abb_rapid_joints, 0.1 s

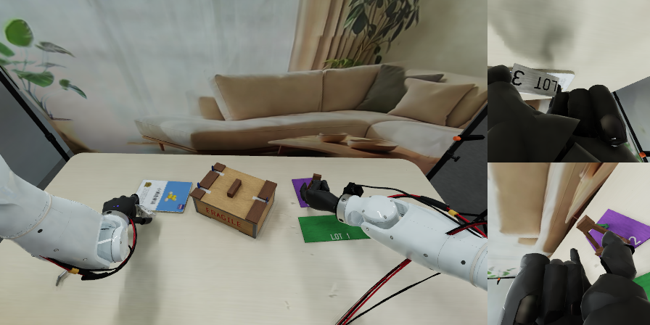R joints -43 -34 10 -78 -132 8 -16, 575 -255 112, 80 -26 -54, -32 -95 -2, 55, tips -20 -119 200, -17 -185 197, -20 -127 109, -5 -129 101, 11 -125 93. L joints -6 -60 81 -92 -72 19 61, 491 355 56, 36 -29 -89, 67 74 3, 67, tips -45 90 193, -40 170 192, -33 122 110, -15 126 104, -3 128 97. Camera 82 -11 704, 72 1 -70, 0 -100 -1
T_ROB_R: MoveAbsJ [-42.8,-33.9,10.2,-78.3,-131.8,8.3,-16.3], vmax, fine, tool0;
T_ROB_R: g_MoveTo 54.9;
T_ROB_R: Set_thumb [-20.4,-118.9,199.8];
T_ROB_R: Set_index [-17.2,-184.9,196.6];
T_ROB_R: Set_middle [-19.7,-127.0,109.4];
T_ROB_R: Set_ring [-4.9,-129.3,101.3];
T_ROB_R: Set_little [11.0,-124.5,92.5];
T_ROB_L: MoveAbsJ [-6.0,-59.7,80.7,-91.7,-71.9,18.7,61.3], vmax, fine, tool0;
T_ROB_L: g_MoveTo 66.7;
T_ROB_L: Set_thumb [-45.1,90.1,193.3];
T_ROB_L: Set_index [-40.0,170.4,192.3];
T_ROB_L: Set_middle [-33.4,122.1,109.8];
T_ROB_L: Set_ring [-14.8,125.9,104.4];
T_ROB_L: Set_little [-2.9,128.2,97.2];

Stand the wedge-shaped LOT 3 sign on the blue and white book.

T_ROB_R: g_MoveTo 58.3;
T_ROB_R: Set_thumb [-19.6,-119.4,199.5];
T_ROB_R: Set_index [-16.5,-184.1,196.4];
T_ROB_R: Set_ring [-5.0,-129.3,101.2];
T_ROB_R: Set_little [10.9,-124.6,92.5];
T_ROB_L: MoveAbsJ [-3.6,-60.4,74.5,-87.4,-81.2,22.9,61.4], vmax, fine, tool0;
T_ROB_L: g_MoveTo 52.2;
T_ROB_L: Set_index [-40.1,170.5,192.3];
T_ROB_L: Set_middle [-33.5,122.1,109.8];
